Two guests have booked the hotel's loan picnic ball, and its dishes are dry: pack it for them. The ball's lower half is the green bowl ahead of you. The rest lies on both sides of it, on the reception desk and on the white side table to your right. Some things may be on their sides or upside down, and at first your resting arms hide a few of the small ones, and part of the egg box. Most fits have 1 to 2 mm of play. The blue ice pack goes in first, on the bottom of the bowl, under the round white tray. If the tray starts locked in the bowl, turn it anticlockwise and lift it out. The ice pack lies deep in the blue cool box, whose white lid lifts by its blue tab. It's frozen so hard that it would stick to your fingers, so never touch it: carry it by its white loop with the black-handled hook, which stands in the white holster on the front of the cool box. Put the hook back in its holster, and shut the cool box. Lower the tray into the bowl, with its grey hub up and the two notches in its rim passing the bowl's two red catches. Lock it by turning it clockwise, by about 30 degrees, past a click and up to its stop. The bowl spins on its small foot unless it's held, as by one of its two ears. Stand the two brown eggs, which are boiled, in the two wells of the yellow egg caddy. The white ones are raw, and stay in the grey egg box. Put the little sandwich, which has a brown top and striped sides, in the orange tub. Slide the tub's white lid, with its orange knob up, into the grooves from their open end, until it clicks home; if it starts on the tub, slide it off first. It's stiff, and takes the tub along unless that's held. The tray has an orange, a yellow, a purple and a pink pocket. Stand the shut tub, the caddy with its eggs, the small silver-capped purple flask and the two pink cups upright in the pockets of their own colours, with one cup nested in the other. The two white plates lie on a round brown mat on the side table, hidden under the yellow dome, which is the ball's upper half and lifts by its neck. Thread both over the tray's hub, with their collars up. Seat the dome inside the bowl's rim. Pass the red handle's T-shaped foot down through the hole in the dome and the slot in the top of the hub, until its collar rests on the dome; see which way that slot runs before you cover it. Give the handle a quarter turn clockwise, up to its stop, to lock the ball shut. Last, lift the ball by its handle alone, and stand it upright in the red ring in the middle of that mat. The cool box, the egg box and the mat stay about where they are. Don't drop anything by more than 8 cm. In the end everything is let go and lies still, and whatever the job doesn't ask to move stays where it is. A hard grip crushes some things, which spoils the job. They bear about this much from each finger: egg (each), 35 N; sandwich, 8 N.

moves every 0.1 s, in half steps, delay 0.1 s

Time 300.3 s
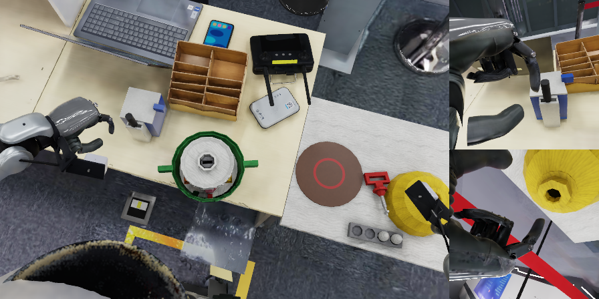C574 R628716275501600501554499584074e598662189 L429700318535594496426525437025e347671265

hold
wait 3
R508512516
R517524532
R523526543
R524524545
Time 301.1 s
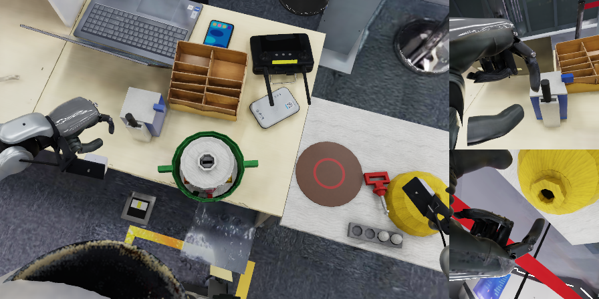C574 R630721279501600500554500584074e596665194 L429700318535594496426525437025e347671265

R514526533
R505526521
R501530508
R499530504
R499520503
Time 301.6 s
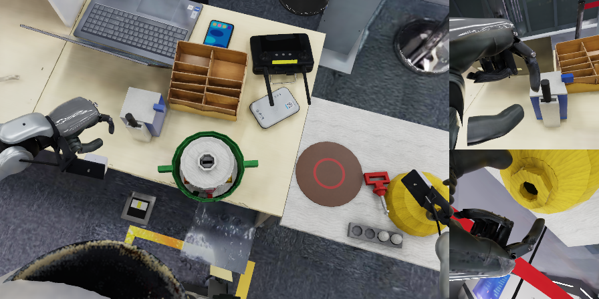C574 R632727283501600501554499584074e594669202 L429700318535594496426525437025e347671265

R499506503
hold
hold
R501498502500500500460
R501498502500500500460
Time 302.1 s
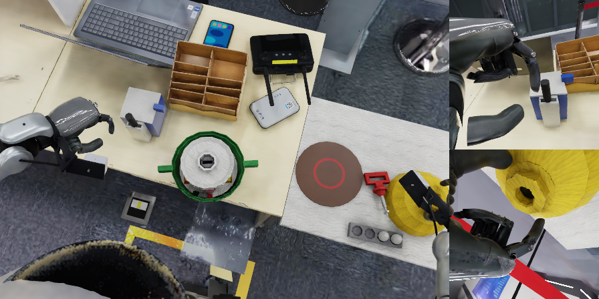C574 R632729283500600501554499584063e593670204 L429700318535594496426525437025e347671265

R500500500498500501460
R500500500498500501460
R500500500500500500460
hold
hold
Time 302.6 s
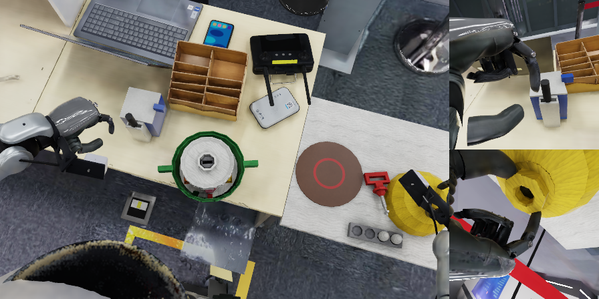C574 R632729284500600500554500584051e593669204 L429700318535594496426525437025e347671265

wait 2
R512494498
R523490498
R522480501
R514474504
R510456503
R507442502
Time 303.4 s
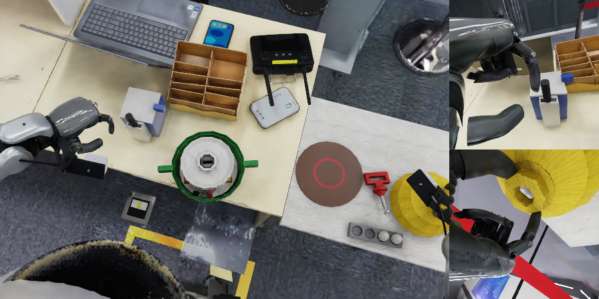C574 R635724283500600500554500584051e595667203 L429700318535594496426525437025e347671265

R496444501501498497490
R487456500499494498490
R461458505500488500490
R444456509500484500490
R417448512500478500490
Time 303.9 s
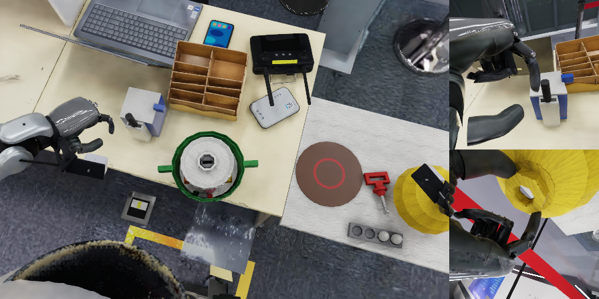C574 R630713284500600500549500587051e598663198 L429700318535594496426525437025e347671265

R405440514500474500490
R399436514502470499490
R400434516501472497490
R400434516499472498490
R396432519502472499490
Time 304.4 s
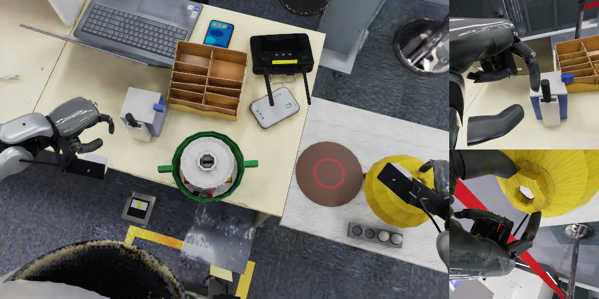C574 R603697288500600499525501597051e601659196 L429700318535594496426525437025e347671265

R399432520504472499490
R397432521503470501490
R395430521503472501490
R396428523504472501490
R390438523504470501490
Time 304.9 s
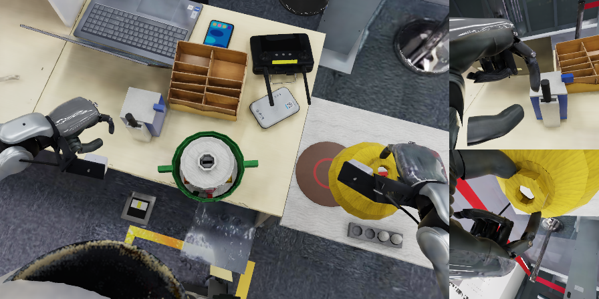C574 R577681292500600498501502600051e599659204 L429700318535594496426525437025e347671265

R386446525504468501490
R378468525505466502490
R376486526505466502490e450540576
R374508522503468501490e442544571
R370518522501466504490
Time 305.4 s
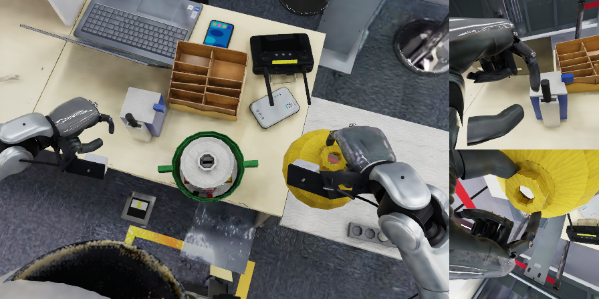C574 R548677297501600500473500596051e591665221 L429700318535594496426525437025e347671265

R376524520501466502490
R378524521503468501490
R376526522501468504490e433522557
R378526521501468502490e430518556
R375526518501468502490
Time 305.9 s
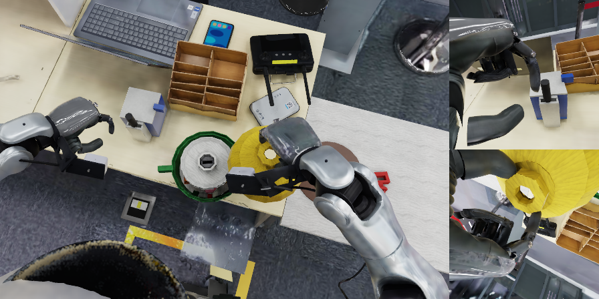C574 R521684302501600500449500586051e578671234 L429700318535594496426525437025e347671265

R376522520501468504490
R388520518501470502490
R398518516503474501490
R424526513503480501490
R448536508500486500490
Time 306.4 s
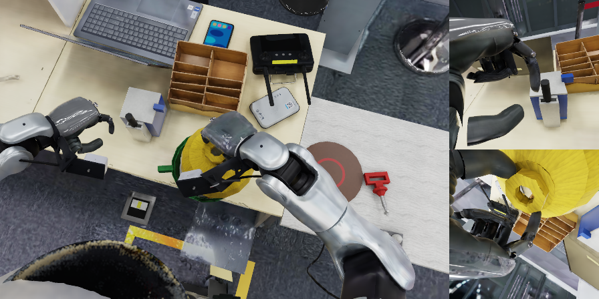C574 R492692306499600500428499570051e564671245 L429700318535594496426525437025e347671265

R474542505500494500490
R488544502
R497528499
R499510496
hold
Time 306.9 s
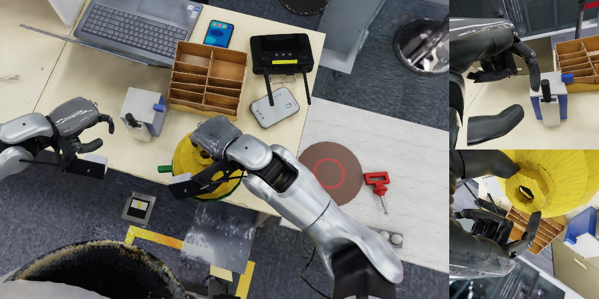C574 R489700307500600500427500568051e560672246 L429700318535594496426525437025e347671265

hold
R498506501
R498514501
R498520501
R497520499
R497518499
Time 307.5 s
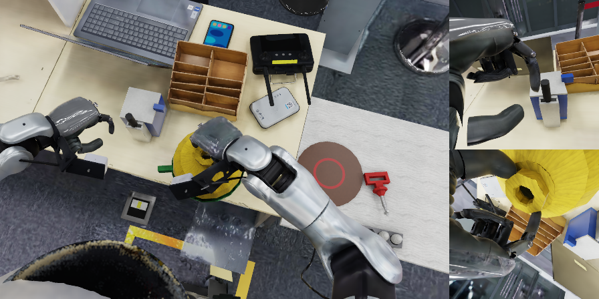C574 R489704307499600501427499568051e560672246 L429700318535594496426525437025e347671265

R497518499
R497518499
R497518499
R497510499
R497504499
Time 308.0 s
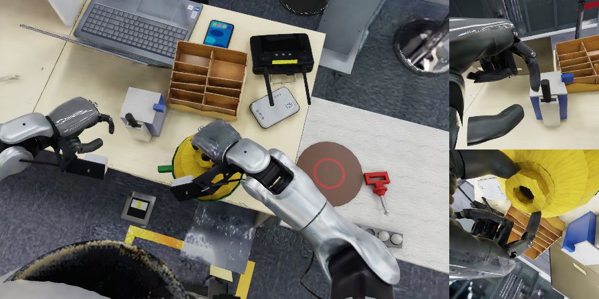C574 R489707307499600500427499568051e559673245 L429700318535594496426525437025e347671266

hold
hold
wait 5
R500498500500498500518 L524494496495510493500
R500498500500498500518 L546486493491518486500
R500496500500500500515 L585474490483532474500
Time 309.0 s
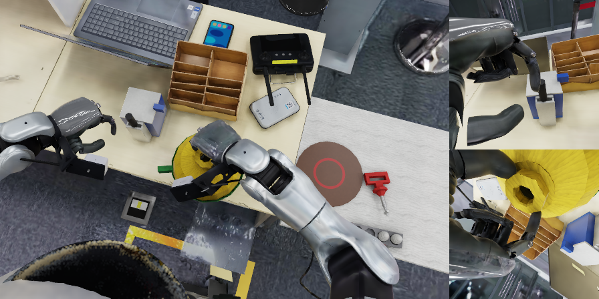C574 R489708307499600500426499567058e559673245 L433699317539592490423526441025e352673268

R502494499500500500505 L614464486478542467500
R502478499 L628456490477544464500
R503462501 L631454488479544463500
R515456501502500499488 L605460491483534470500
R528458497502500499488 L580468493488526477500
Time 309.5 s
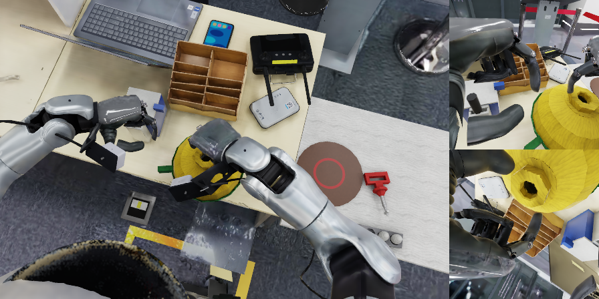C574 R489703306499600500426499567059e561672245 L458693313551575459415538463025e368679279

R560462490500502500494 L542484498494514489500
R583466484 L519492500
R608488482504510492500 L504496501
R619508482504516488500
R621536482503522484500
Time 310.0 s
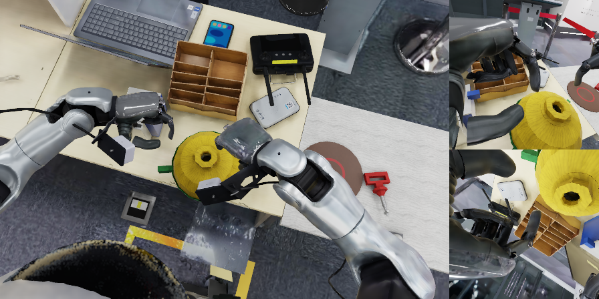C574 R509696302502600502429500571052e575670238 L465690313553570451415542469025e377680283

R620550486507526483500
R615558484507526483500
R615558484504526482500
R613558484504526482500 Le492490507
R611558485507526483500 Le492490507
